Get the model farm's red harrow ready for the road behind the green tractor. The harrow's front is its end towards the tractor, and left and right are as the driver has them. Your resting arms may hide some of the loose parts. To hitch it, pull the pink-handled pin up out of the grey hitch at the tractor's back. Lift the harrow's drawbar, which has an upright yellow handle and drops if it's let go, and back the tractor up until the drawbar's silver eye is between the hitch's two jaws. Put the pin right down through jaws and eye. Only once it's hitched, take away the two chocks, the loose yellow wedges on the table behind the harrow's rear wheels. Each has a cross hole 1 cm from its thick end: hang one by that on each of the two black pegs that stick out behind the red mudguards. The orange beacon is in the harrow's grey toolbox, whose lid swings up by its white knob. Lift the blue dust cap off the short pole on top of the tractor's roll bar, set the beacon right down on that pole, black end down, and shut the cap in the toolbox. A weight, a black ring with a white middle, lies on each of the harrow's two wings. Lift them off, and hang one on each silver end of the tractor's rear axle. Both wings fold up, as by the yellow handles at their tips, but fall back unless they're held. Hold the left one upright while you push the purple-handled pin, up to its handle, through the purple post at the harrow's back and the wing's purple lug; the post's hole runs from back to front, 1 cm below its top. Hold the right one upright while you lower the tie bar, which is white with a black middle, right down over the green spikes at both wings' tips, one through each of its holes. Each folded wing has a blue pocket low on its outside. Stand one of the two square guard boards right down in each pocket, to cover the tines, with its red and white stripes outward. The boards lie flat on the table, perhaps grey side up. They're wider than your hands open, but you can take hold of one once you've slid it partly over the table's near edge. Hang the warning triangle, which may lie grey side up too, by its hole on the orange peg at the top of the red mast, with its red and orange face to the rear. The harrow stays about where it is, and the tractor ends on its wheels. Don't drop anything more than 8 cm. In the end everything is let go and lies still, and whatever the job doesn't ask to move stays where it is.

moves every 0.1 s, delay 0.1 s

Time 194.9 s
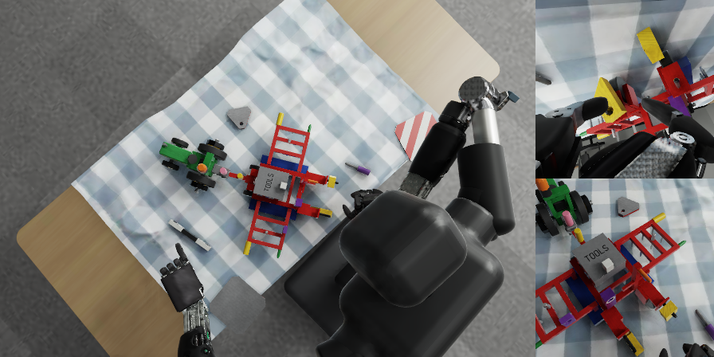C584 R551754261436571529437473427032e615707317 L443740229476571566493431572044e475675152

R499512490507492502500e502520495
R499509492505495502500
R499509492505494502500
R499510493506493502500
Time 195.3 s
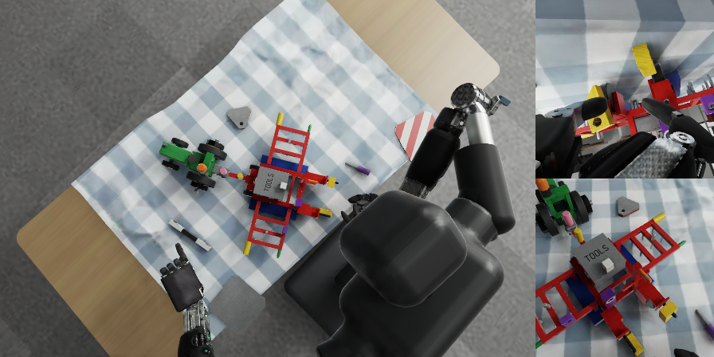C584 R550758257430566528446478419033e614713316 L443740229476571566493431572044e475675152

R499510493506493502500
R498508494506493502500e500511496
R499505496504496501500e504509496
R499505496503497501505
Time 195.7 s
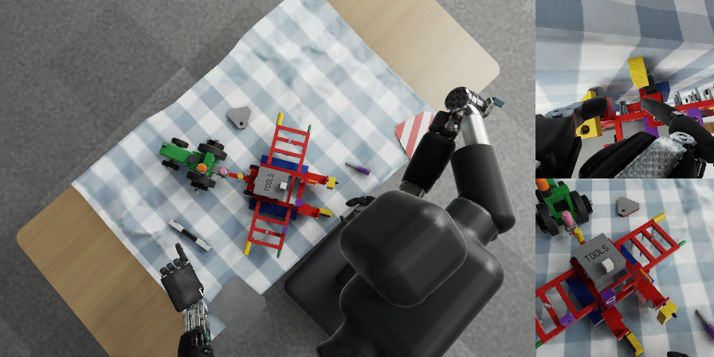C584 R550762255426562527455484412033e612717315 L443740229476571566493431572044e475675152

R498506496504495502505
R498506496504495501500
R498505496504496501500
R498504496503496502500
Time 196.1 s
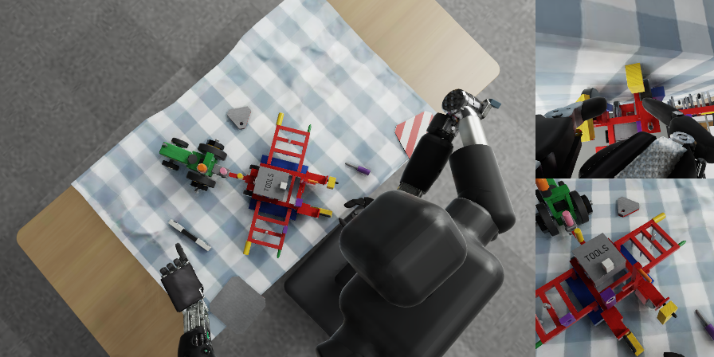C584 R549764254423559526460488409034e612719315 L443740229476571566493431572044e475675152

R499505497503496501500e503506497
R499504497503497501500e504506497
R499503498502498501505
R498503498502497501505
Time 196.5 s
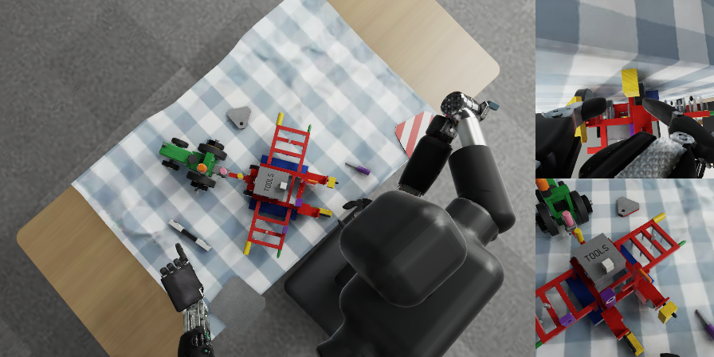C584 R549765253421556525465492407035e612720314 L443740229476571566493431572044e475675152

R499503497503497501500
R499503497503497501500
R499504498502497501500
R498504498502497501500
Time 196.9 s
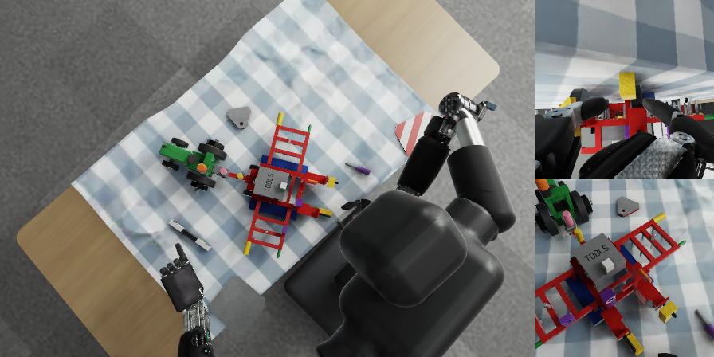C584 R549767252420555524468495405036e611721314 L443740229476571566493431572044e475675152

R498503497503497501500
R499503497503496501500e502504498
R499503498503497501500e503504498
R499503499502498501500
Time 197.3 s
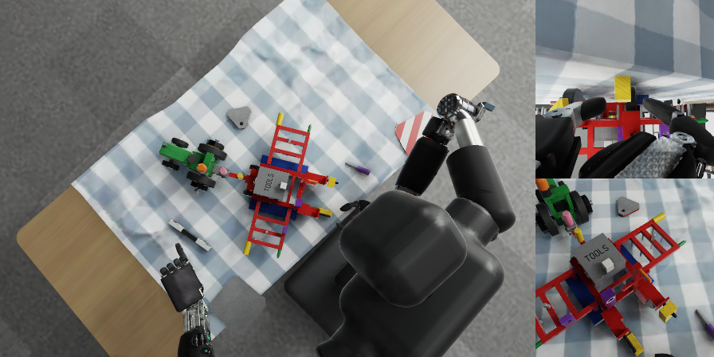C584 R548768251418553522473498404036e610722313 L443740229476571566493431572044e475675152

R499502499
hold
hold
hold
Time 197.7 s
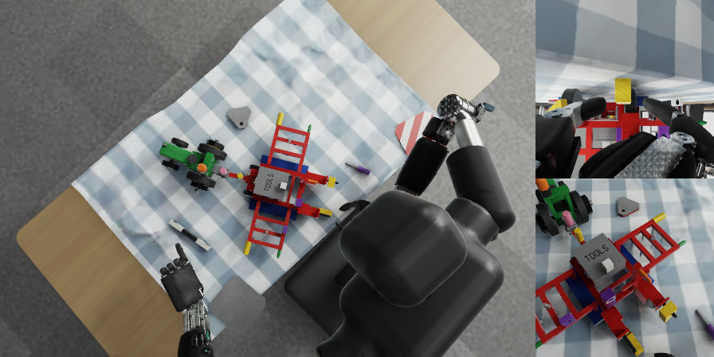C584 R548769251417552522474499403036e611722313 L443740229476571566493431572044e475675152

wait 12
R497502502501496500494
R495504505501493500494
R496505507501494500500
R496504506500496500494
R495503505500498499494
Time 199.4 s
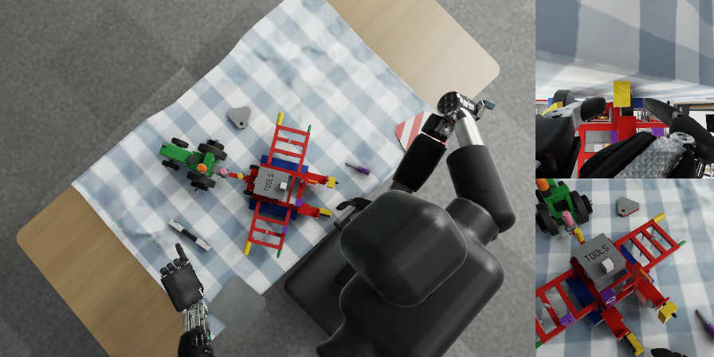C584 R546770252415551514483500401035e610720314 L443740229476571566493431572044e475675152

R495502505
R495501504501499500500
R495501503500498500500
R495502503
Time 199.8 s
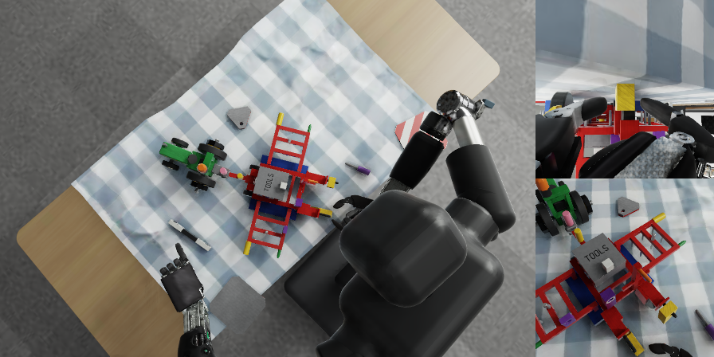C584 R544771253415552512486500401031e609719315 L443740229476571566493431572044e475675152

R496501503500499500500
R497500501
R497500502
R497501502
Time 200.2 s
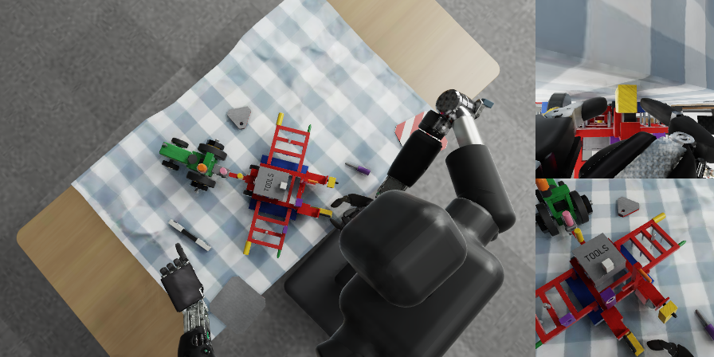C584 R543771254415552511487500401031e608719315 L443740229476571566493431572044e475675152

R496500501
R496500501
R496500501
R496501502
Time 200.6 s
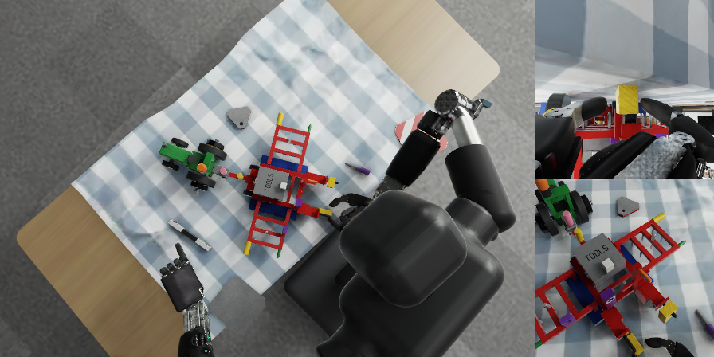C584 R542772254415552511487500401031e607719315 L443740229476571566493431572044e475675152

R495501502
R495500501
R496500501
R497500501
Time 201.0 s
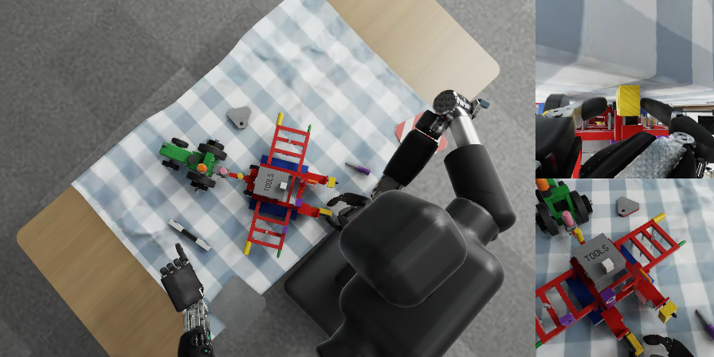C584 R540772255415552511487500401031e607720315 L443740229476571566493431572044e475675152

R499500501500500500478
R499500500500500500478
hold
hold
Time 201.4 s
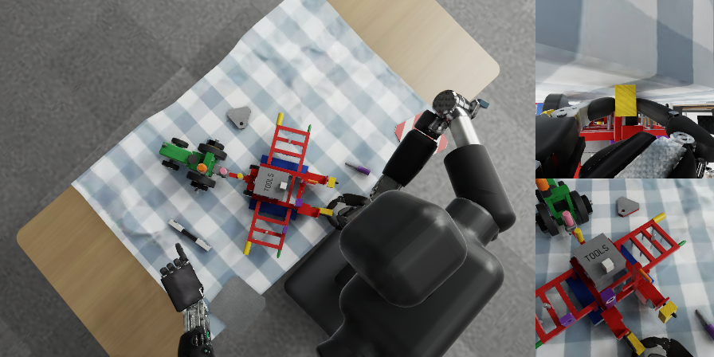C584 R540772255415552510488500401014e606720315 L443740229476571566493431572044e475675152

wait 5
R504500500
R507500499
R509500498
R508500498
R508500498
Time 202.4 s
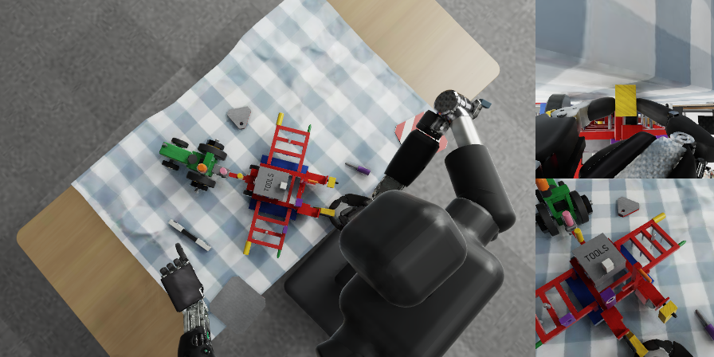C584 R542772254415552511487500401014e607719315 L443740229476571566493431572044e475675152

R507500498
R506500498
R506500498
R506500499
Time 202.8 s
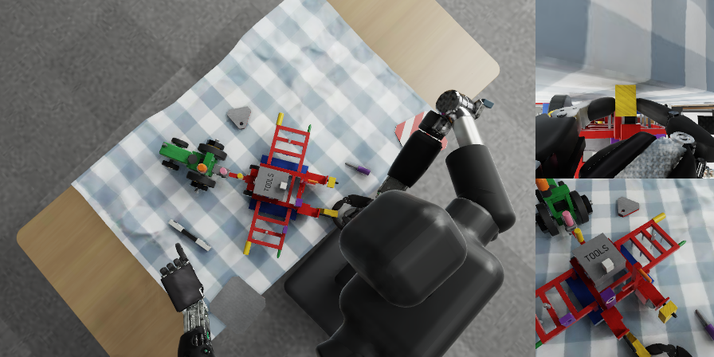C584 R544772254415552511487500401014e608719315 L443740229476571566493431572044e475675152

R505500499
R505500499
R505500498
R505500499
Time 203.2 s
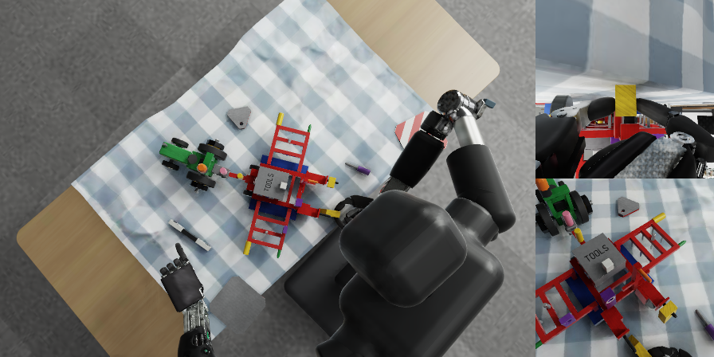C584 R545772253415552511487500401014e609719315 L443740229476571566493431572044e475675152

R505500499
R505500499
R505500498
R506500498
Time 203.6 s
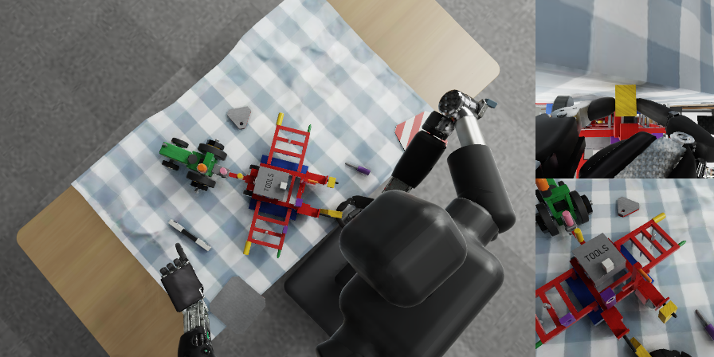C584 R547772253415552511487500401014e610719315 L443740229476571566493431572044e475675152

R506499499
R504499499
R502500499
hold
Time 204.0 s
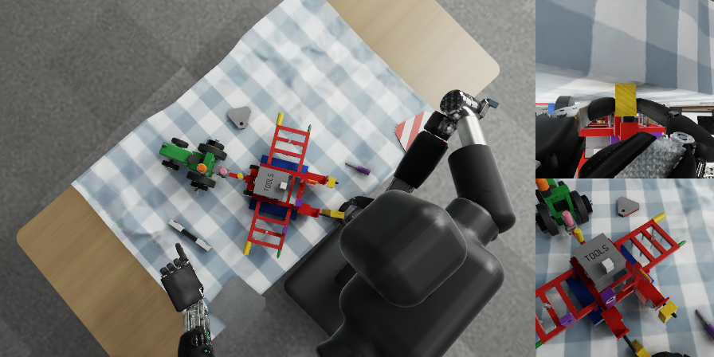C584 R548772253415552511487500401014e611719315 L443740229476571566493431572044e475675152

hold
hold
R501500500500500500523
R501500500500500500523
R500500500500500500514
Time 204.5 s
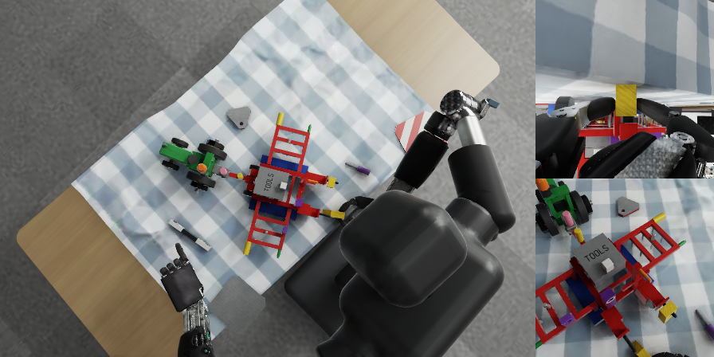C584 R548772253415552511487500401020e611719315 L443740229476571566493431572044e475675152

R500500500500500500505
hold
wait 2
R506498499
R512497499
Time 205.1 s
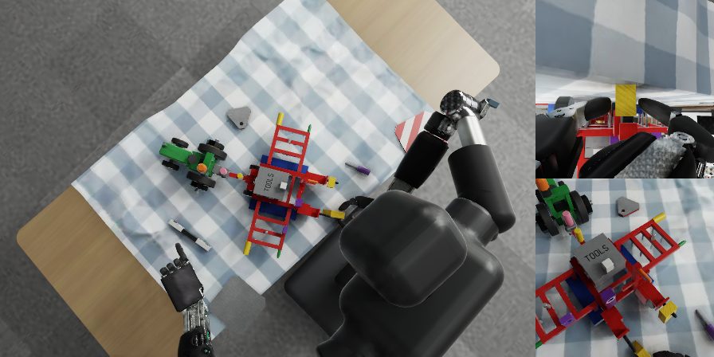C584 R549772252415552511487500401026e611719315 L443740229476571566493431572044e475675152

R510499499
R509498499500500499505
R512496498500500499505
R513496498500500498505
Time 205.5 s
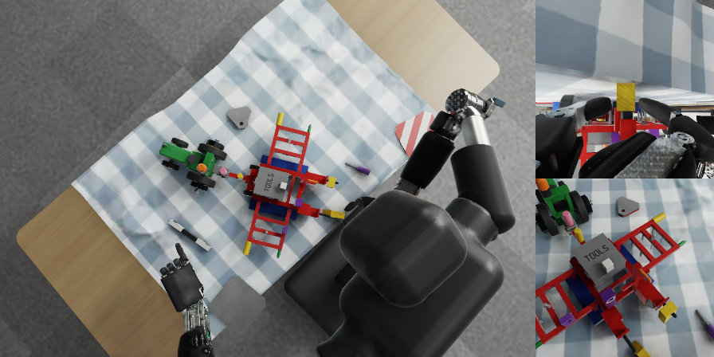C584 R553771252415552511487500401026e614717315 L443740229476571566493431572044e475675152

R510496498
R500494499499500495510
R492493500498500492510
R487490501498500493507
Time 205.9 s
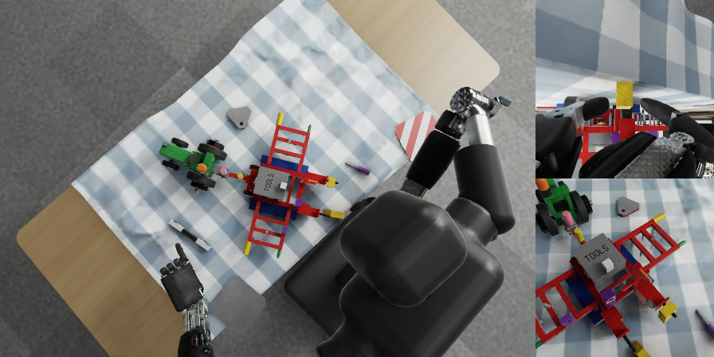C584 R555769251419558510487499401031e615715315 L443740229476571566493431572044e475675152

R489491501499500494500
R488491501500499493509
R487491501500499492509
R486490501499500493506
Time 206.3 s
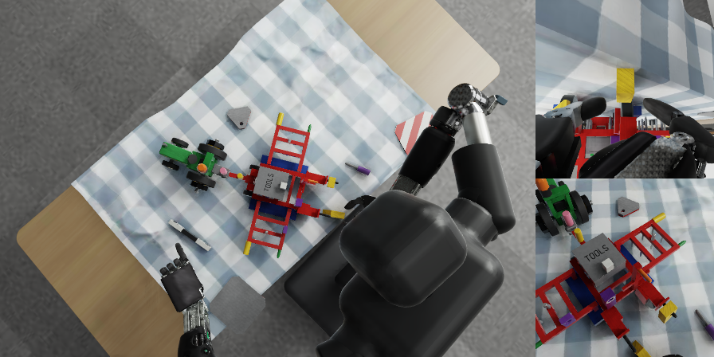C584 R551766252427567509487500401037e612713316 L443740229476571566493431572044e475675152

R488492501499500494500
R493495500
R497498500
hold
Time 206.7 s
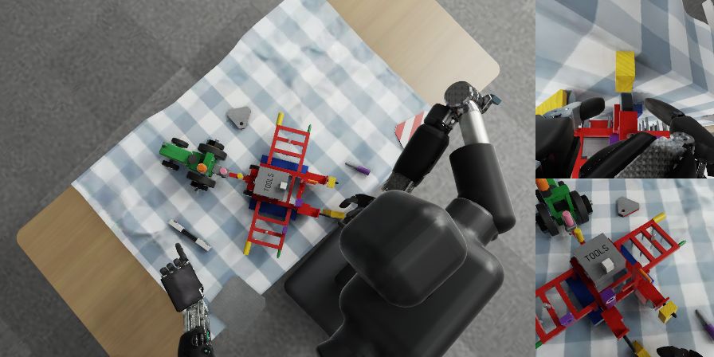C584 R548764253432572509487500401038e609712317 L443740229476571566493431572044e475675152

hold
R495501500500501500489
R492503501500502500489
R492504502500503500495
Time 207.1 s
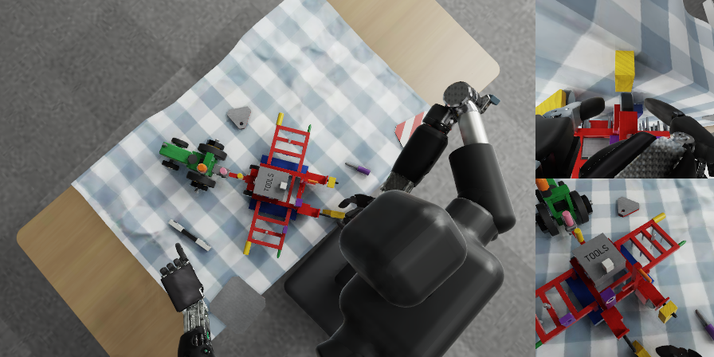C584 R547764253432573510486500401037e609713317 L443740229476571566493431572044e475675152

R493504502
R493504501500502500500
R494503501500503500500
R495503501
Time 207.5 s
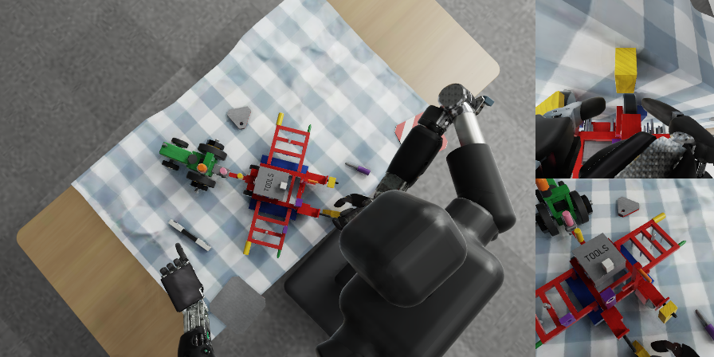C584 R544766253432573512483500402034e607715316 L443740229476571566493431572044e475675152

R495503501500502500500
R496502501
R498502500
R498503500
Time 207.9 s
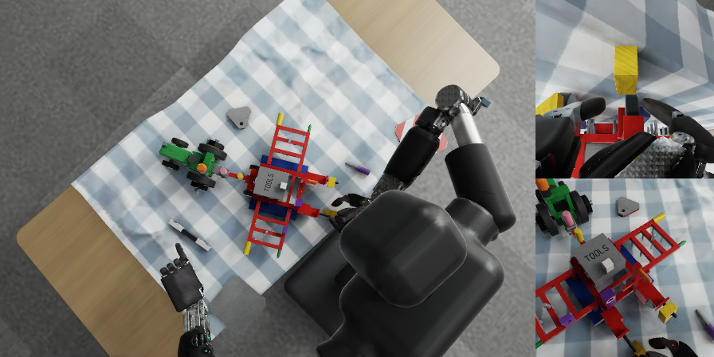C584 R542767254433573514480500402034e606716316 L443740229476571566493431572044e475675152

R498504500
R499504500
R499504499
R499504499
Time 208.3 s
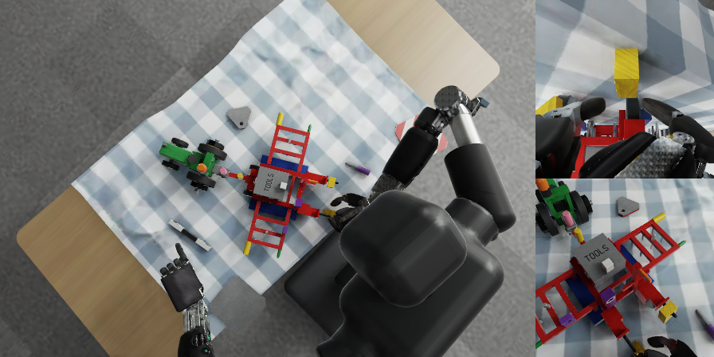C584 R542768254433572514480500402034e605717316 L443740229476571566493431572045e475675152

R499504499
R499504499
R499504499
R500504500
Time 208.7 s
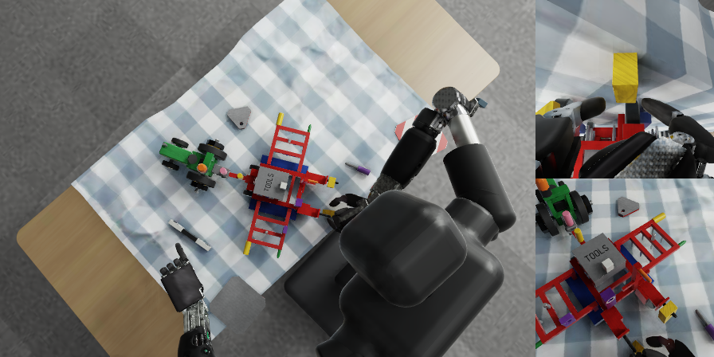C584 R541769254433572514480500402034e605718315 L443740229476571566493431572045e475675152

R500504500
R500504500
R500502499500500500475
R500501499500500500475
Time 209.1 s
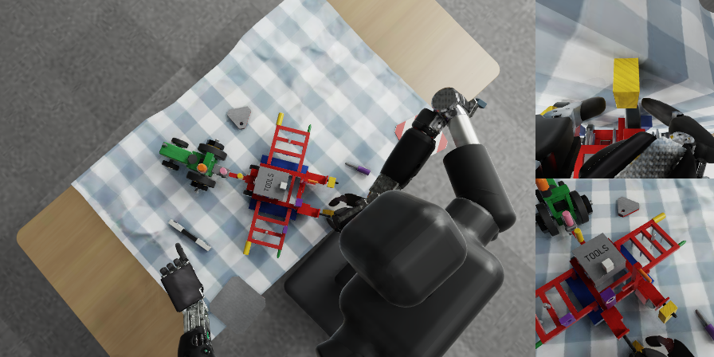C584 R541771254433572514480500402025e605718315 L443740229476571566493431572045e475675152

R500500499500500500494
R500500499500500500494
R500500499499500500494
hold
hold
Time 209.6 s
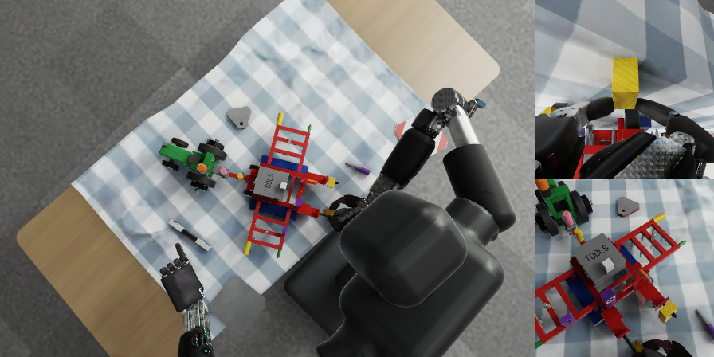C584 R541771254433573514480500402016e605718315 L443740229476571566493431572045e475675152

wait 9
R504497499
R509493498
R511491497
R512491497496501498490
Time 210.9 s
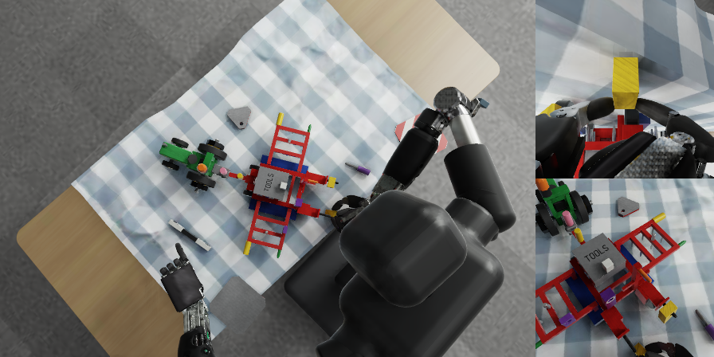C584 R543769253433573514480499402016e606717316 L443740229476571566493431572045e475675152

R512491497491502496490
R508492498491501497490
R507492498489502496490
R508492498485503494490
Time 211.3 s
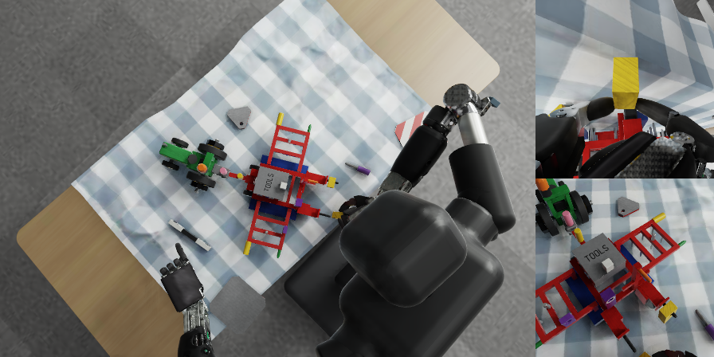C584 R548765252437578504477487404016e611714316 L443740229476571566493431572045e475675152

R508491498483504494490
R508492499483504494490
R508492498483503494490
R508492499483503494490
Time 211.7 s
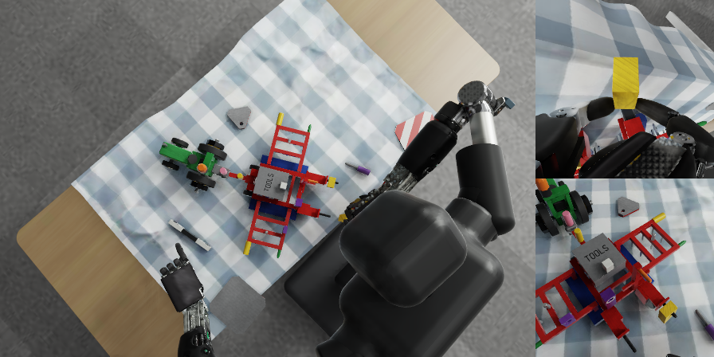C584 R551762251445582486470465412016e618710316 L443740229476571566493431572045e475675152

R508492499483504494490
R507493499484504493490
R506493499484504491490
R505494500485505490490
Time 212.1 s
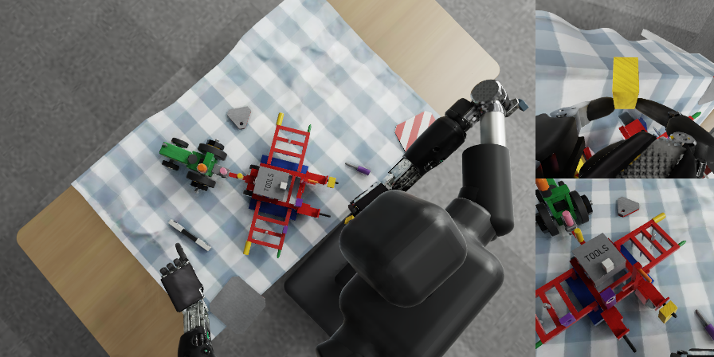C584 R554759250451582470461449423016e622707315 L443740229476571566493431572045e475675152

R505494500486506490490
R505494500487506489490
R504494500488506488490
R503494500488507487490
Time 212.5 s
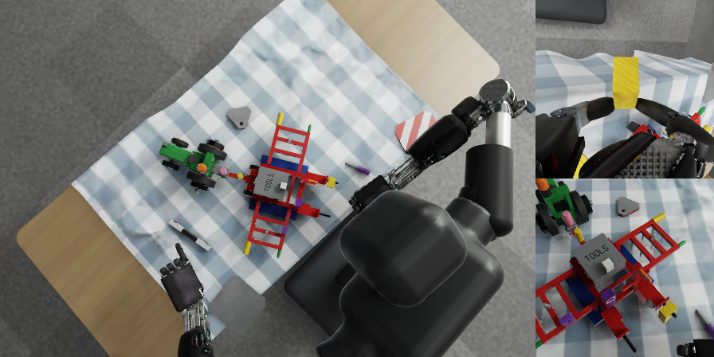C584 R556756250462582457446442439016e625706315 L443740229476571566493431572045e475675152

R503494500489507487490
R503494500490506486490
R503494500491506486490
R502494501491506486490
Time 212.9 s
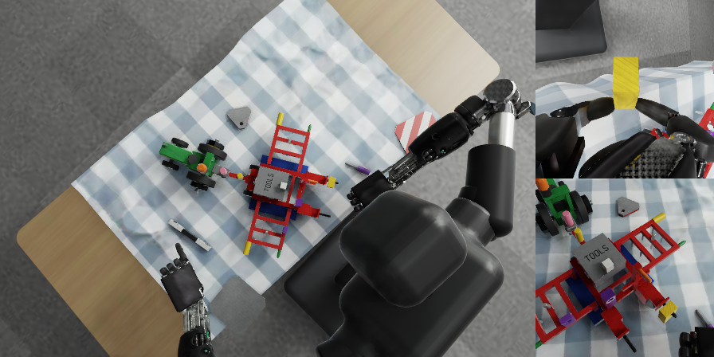C584 R557754251473581447428447455016e627705314 L443740229476571566493431572045e475675152

R502495501491507485490
R501496501492507485490
R501496501493506484490
R501495501493506484490
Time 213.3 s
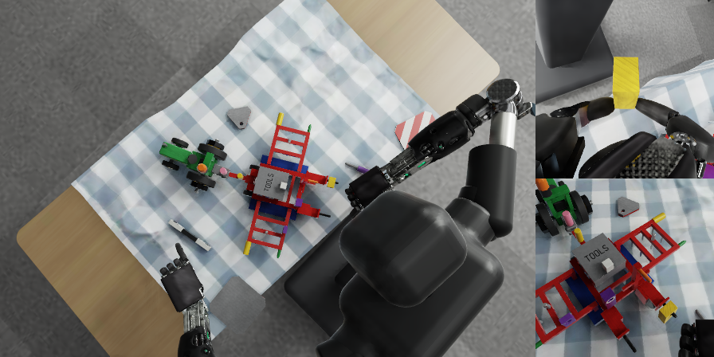C584 R558752251486578439414460469016e627704314 L443740229476571566493431572045e475675152

R499495502494507485490
R499496502495507485490
R498497501495507484490
R498497501495508484490
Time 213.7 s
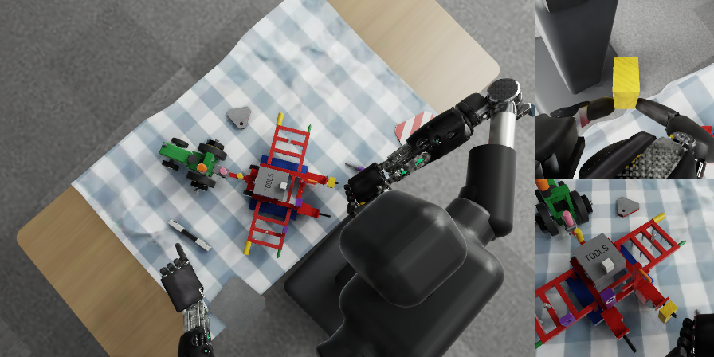C584 R558750252497574433404481482016e627704315 L443740229476571566493431572045e475675152

R497498501497508485490
R496500501499509485490
R494502502503510486490
R493504502506510487490
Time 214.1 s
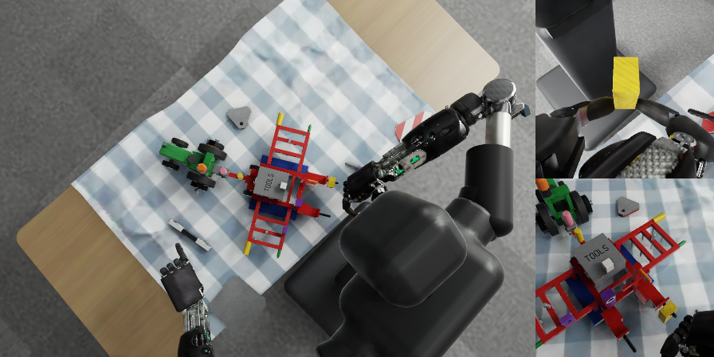C584 R556751253505573432400507499016e623707315 L443740229476571566493431572045e475675152

R491506501509507491490
R491508500512505496490
R494507500510503498490
R495506499509502499490
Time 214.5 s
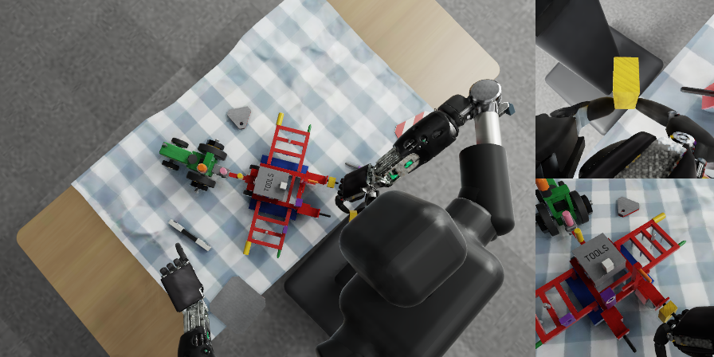C584 R553753254506581441402515510016e618710316 L443740229476571566493431572045e475675152

R494507499510502500490
R494507499510501500490
R496505499508500500490e484498503
R496504499507500500490e469469509
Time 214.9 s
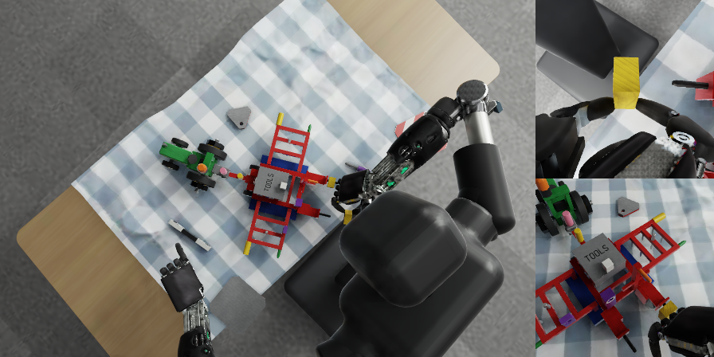C584 R551756255505588453402514516016e612710317 L443740229476571566493431572045e475675152

R495505500507501500490
R495506504509501500490
R496505502508500500490
R497504500507500500490e469475496
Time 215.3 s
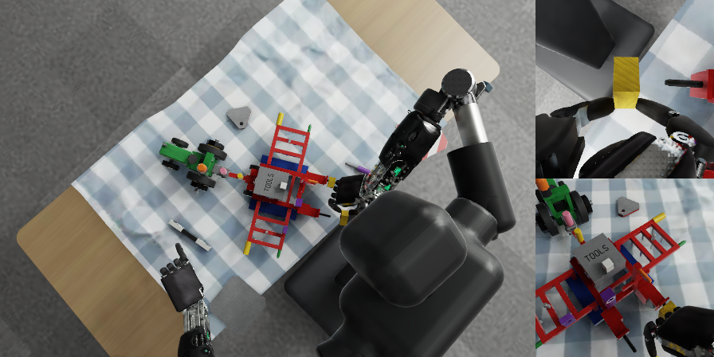C584 R549758255504592461403512519016e598697319 L443740229476571566493431572045e475675152

R498504500506500500490
R498503500504499500490
R497502500
R497502501502500500490
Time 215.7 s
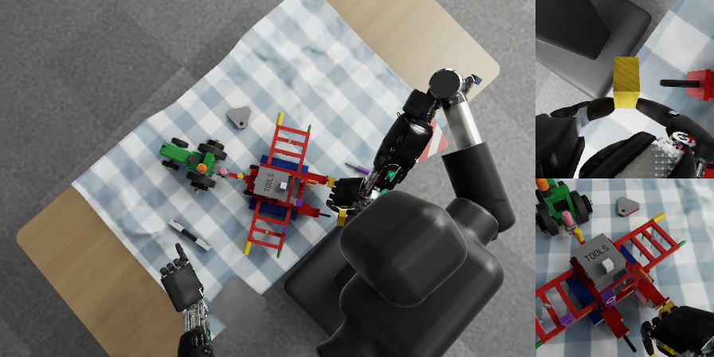C584 R547760255504595468403511521016e589691318 L443740229476571566493431572045e475675152

R497502500502500500490e486489496
R497502500503500500490e485488495
R497502501
R497502501502499500490
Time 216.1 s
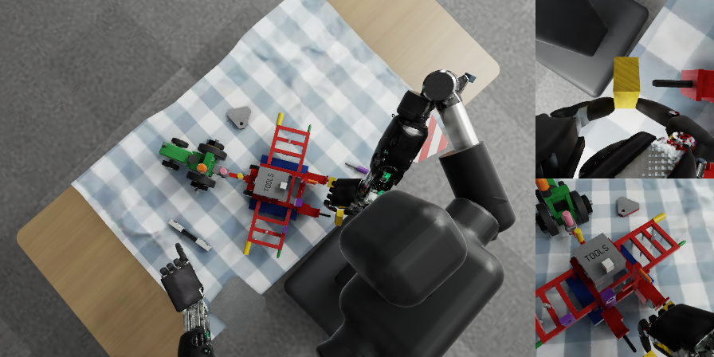C584 R546760255503596471403510522016e585688316 L443740229476571566493431572045e475675152

R497502500502500500490
R497502500e485489494
R497501500502500500490e483485492
R497501502504499500490
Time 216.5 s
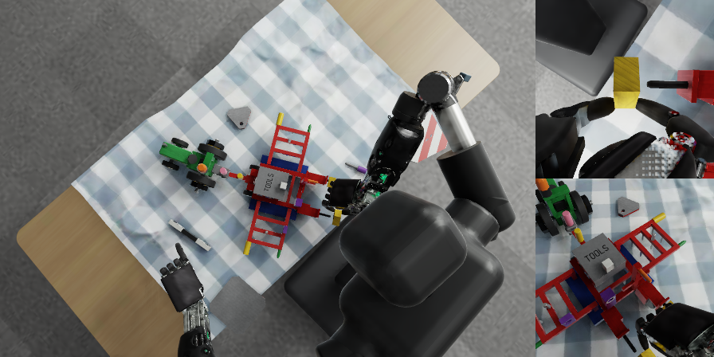C584 R545761255503596473403510523016e581686315 L443740229476571566493431572045e475675152

R498502500
hold
Re494493496
Re495493497
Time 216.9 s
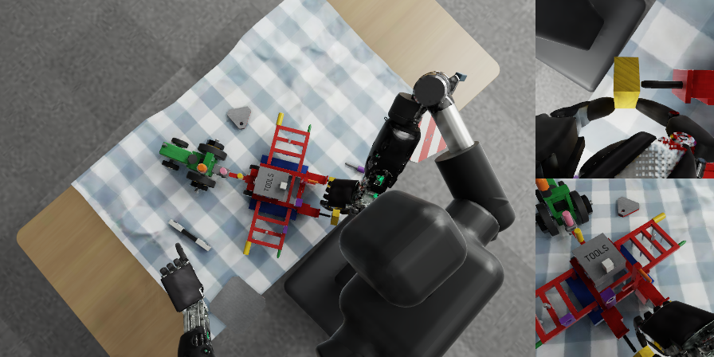C584 R544761256503597475403509523016e579684314 L443740229476571566493431572045e475675152

hold
hold
hold
hold
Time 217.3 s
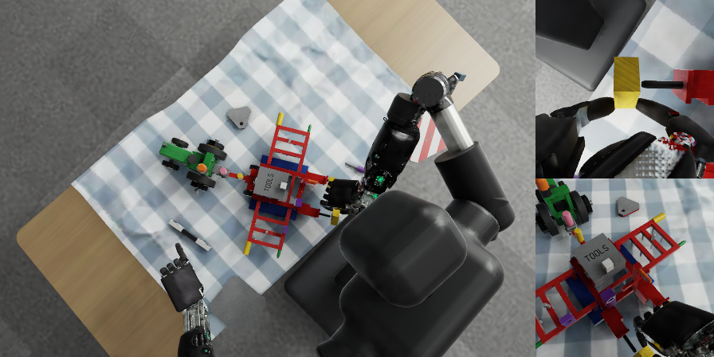C584 R544762256503597475403509522016e578683313 L443740229476571566493431572045e475675152

hold
hold
hold
hold
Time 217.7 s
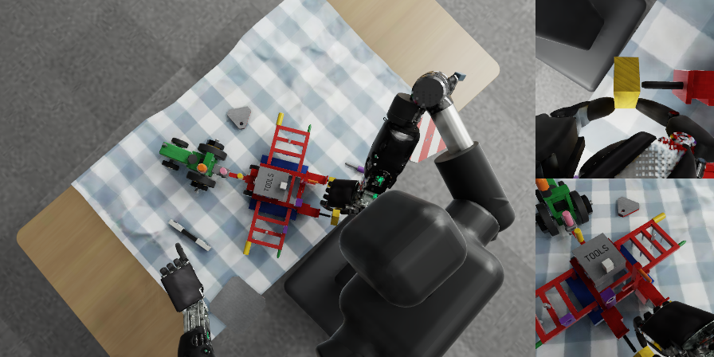C584 R544762256503597475403509522016e578683313 L443740229476571566493431572045e475675152

R500500501
R500500502500499502490
R498499502
R496499502e489484491
R496499501e485482489
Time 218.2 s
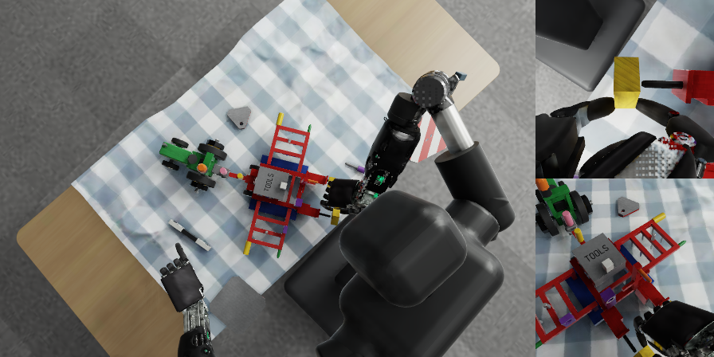C584 R544761256502597475403508521016e577682313 L443740229476571566493431572045e475675152

R497500500
R498502500
R498503500e491494493
R498503502e490491492
